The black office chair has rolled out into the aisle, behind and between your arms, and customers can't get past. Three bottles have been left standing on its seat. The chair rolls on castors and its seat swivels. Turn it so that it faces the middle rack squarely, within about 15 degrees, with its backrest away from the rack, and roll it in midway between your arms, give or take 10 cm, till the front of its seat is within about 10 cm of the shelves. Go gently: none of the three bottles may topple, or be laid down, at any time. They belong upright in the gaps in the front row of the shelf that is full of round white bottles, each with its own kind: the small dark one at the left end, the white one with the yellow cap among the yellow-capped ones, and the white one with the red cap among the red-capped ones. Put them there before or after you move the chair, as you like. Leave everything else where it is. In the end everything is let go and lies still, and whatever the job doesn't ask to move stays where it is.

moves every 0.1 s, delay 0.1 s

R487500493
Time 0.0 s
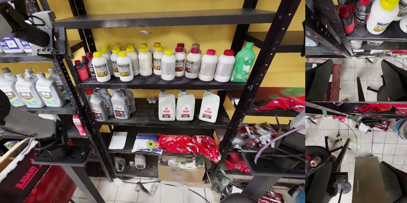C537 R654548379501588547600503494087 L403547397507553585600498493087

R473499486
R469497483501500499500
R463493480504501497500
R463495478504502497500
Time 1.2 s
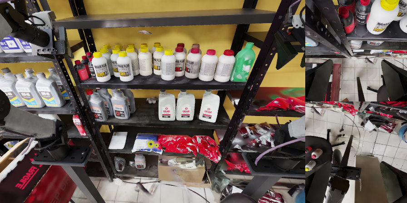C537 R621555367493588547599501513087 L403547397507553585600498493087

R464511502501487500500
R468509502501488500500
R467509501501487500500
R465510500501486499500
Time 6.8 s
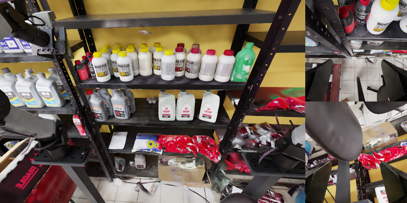C537 R575630264488599496409491541087 L403547397507553585600498493087

R530524496505486501500
R527524498504487501500
R527523500504487501500
R518517503504492501500
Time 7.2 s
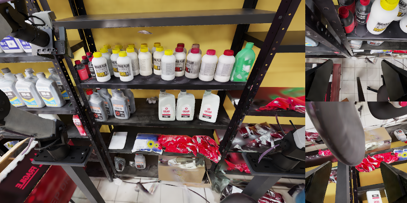C537 R585637261489599497403490524087 L403547397507553585600498493087

R514514504503494501500
R511513505503495502500
R513515507504494501500
R513514509504495501500
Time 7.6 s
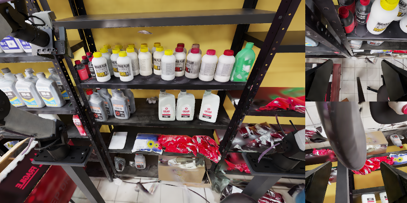C537 R589641260488599495402489516087 L403547397507553585600498493087

R510512509504496501500
R509510508503496501500
R508509508503497501500
R508509509504497501500
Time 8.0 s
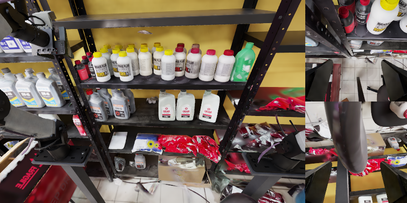C537 R592644259488599494401489511087 L403547397507553585600498493087

R508509510504497501500
R506508510504498501500
R503505511504499501500
R502504511504500501500
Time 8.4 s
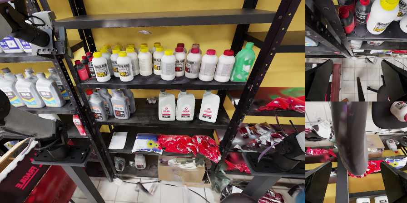C537 R594645259488599494401489508087 L403547397507553585600498493087

R501503511505500501500
R502503512505500501500
R502503512505500500500
R502502511504500500500
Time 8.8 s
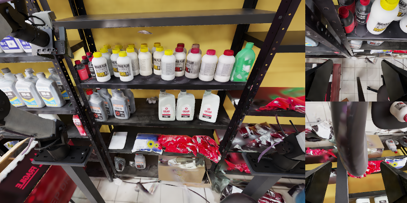C537 R594646259488599494401488507087 L403547397507553585600498493087

R501501509504501500500
R501501507503501500500
R501500506
R501499505
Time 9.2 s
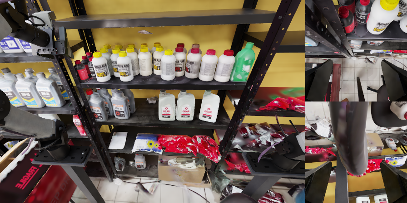C537 R594646261487599496401488508087 L403547397507553585600498493087

R501499504
R501499503
R501499502
hold
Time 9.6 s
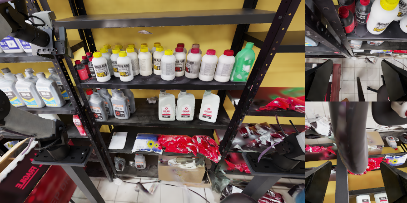C537 R594646262488599498401488508087 L403547397507553585600498493087

hold
hold
hold
R503514495
R507527490
